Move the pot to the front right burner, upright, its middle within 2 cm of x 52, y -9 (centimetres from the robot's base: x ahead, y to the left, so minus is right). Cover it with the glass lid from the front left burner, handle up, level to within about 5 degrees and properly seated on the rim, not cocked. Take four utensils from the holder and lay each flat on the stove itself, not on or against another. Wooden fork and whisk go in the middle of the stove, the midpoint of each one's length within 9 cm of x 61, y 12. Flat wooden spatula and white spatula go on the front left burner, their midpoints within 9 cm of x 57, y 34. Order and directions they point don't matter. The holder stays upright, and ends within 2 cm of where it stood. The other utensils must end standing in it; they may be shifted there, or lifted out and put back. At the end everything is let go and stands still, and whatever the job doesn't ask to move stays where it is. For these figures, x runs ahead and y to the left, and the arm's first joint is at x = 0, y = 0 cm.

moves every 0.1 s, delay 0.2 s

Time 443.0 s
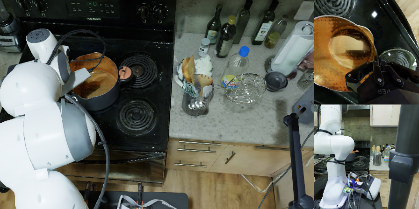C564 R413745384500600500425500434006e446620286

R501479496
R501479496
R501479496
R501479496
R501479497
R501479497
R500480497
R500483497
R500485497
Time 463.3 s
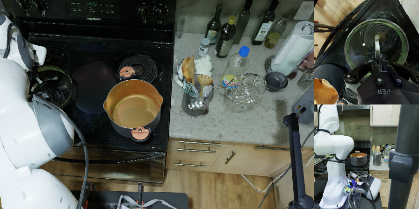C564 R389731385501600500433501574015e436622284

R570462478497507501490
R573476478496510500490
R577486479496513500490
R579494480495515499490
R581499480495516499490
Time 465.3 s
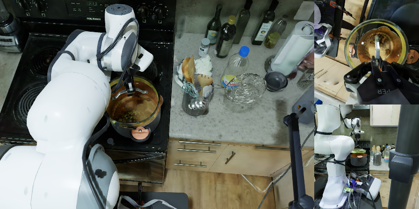C564 R477717367500599483473516595015e460610266

R507503509501499497490
R507503509501499496490
R507503509501499496490
R507503509501499496490
R507503509501499496490
R507503509501499496490
R506503508501500497490
R504502507
R503501505
R503499504
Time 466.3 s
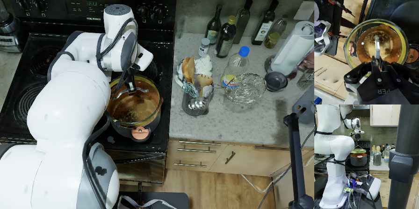C564 R478718368502599484472516595014e460611267

R503498504
R502498504
R502498504
R502498503
R502499503
R502499503
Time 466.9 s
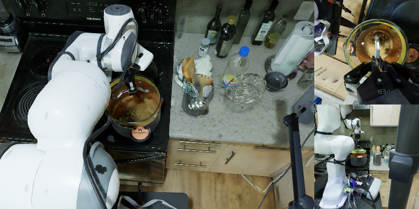C564 R478718369502599484472516595014e460611267

R501499503
R501499503
R501499503
R501499503
R501499503
R501499502
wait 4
R500505500
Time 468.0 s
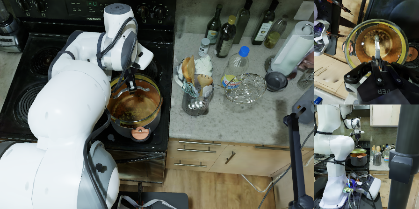C564 R478718370503599485473516595014e460611268

R500510501
R500516501
R500520502
R499523502
R499523502
R498520502
R497516503
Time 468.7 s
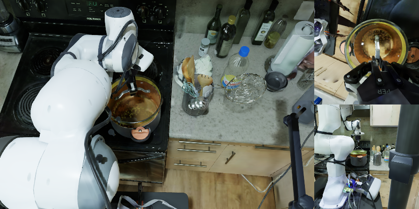C564 R479723371504599484473517595014e459612271

R496513503502500502490
R496511502504500502490
R496511501506500503490
R497511499508501503490
R497509497507501504490
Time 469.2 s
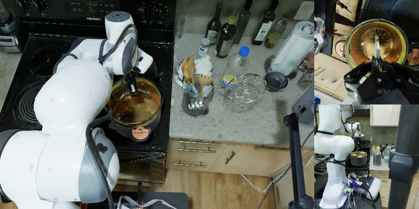C564 R479728373505599485472516595014e459613274

R496508495507501504490
R496506493508500504490
R495504493507500504490
R495501492506500504490
R494499492504500504490
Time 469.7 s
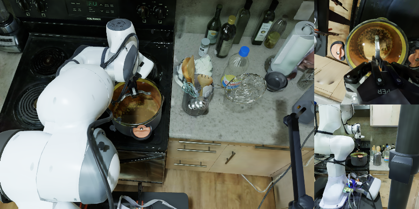C564 R480732373505599490473511596014e459613274

R494499492503500504490
R494498492503500504490
R494498492503500504490
R494498493503500504490
R494498493503500504490
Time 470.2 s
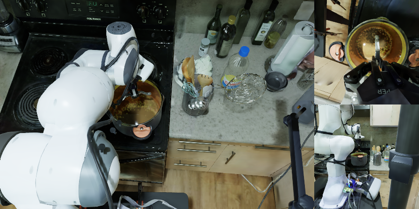C564 R480733373505600492473509596014e459613273

R494498493502500504490
R494498493502500504490
R494498493502500504490
R494498493502500504490
R494498493502500504490
R495497493502499504490
R496498493502499503490
R498499494
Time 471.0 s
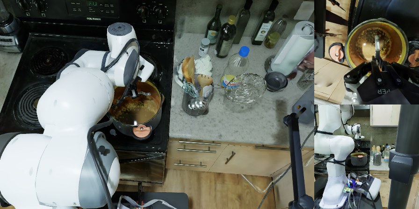C564 R479733373503600493473507596014e459612272

R498500495
R498501496
R498501496
R498501496
R498501496
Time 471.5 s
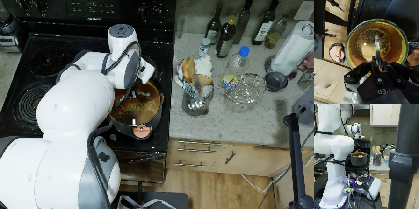C564 R479732372502600496473505596014e460612270

R498501497
R498501497
R499501498
R499501498
R499501498
R499501498
R499501498
R499501498
R499501498
R500501499
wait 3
R500501499499500500536
R500501499499500500536
